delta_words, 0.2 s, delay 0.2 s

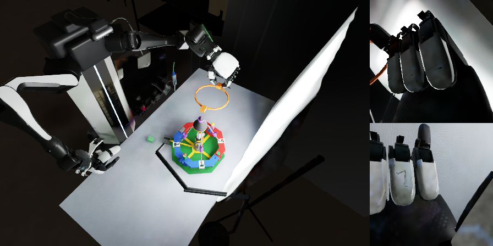R -335 898 398, 92 29 27, 29 -96 3, 91, tips 35 125 70, 36 9 77, 23 74 8, 39 72 -5, 53 72 -17. L 160 673 640, -17 91 -38, 88 -4 -48, 18, tips 31 -95 70, 31 -50 72, 20 -74 9, 32 -73 -5, 47 -73 -20. Camera 1024, 0 84 54, 100 0 0

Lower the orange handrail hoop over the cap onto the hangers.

R right 0 tipaway 0 open 4t500499500i500501500 L left 22 up 1 near 64 tipaway 3 cw 8 tipright 3 close 18t500500500r500500500
